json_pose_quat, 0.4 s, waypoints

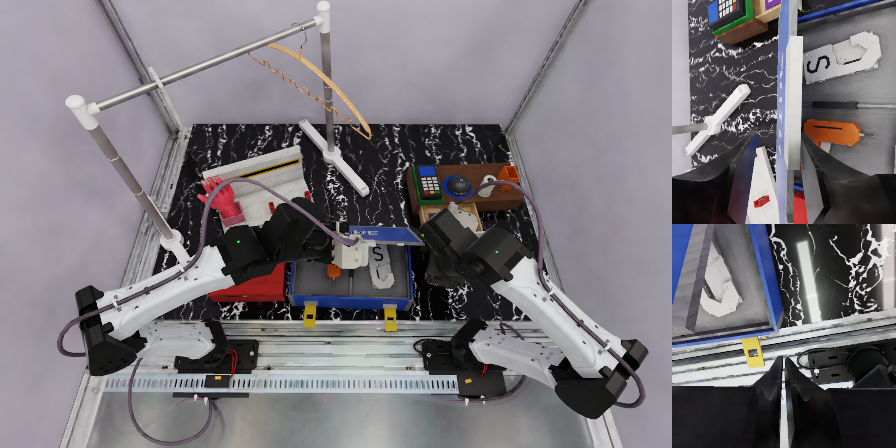R 133 -204 190, 40 0 -92, -23 -97 -9, 0. L 196 3 258, 37 -75 -54, -82 1 -57, 33. Camera -171 12 947, 50 0 -86, 0 -100 0
{"right": {"position": [0.133, -0.204, 0.190], "rotation": [0.022, -0.972, 0.121, -0.201], "gripper": 0.000}, "left": {"position": [0.196, 0.003, 0.258], "rotation": [0.086, 0.522, -0.707, 0.470], "gripper": 0.033}}

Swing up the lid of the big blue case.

{"right": {"position": [0.132, -0.204, 0.190]}, "left": {"position": [0.245, -0.011, 0.297], "rotation": [0.230, 0.542, -0.638, 0.495], "gripper": 0.032}}
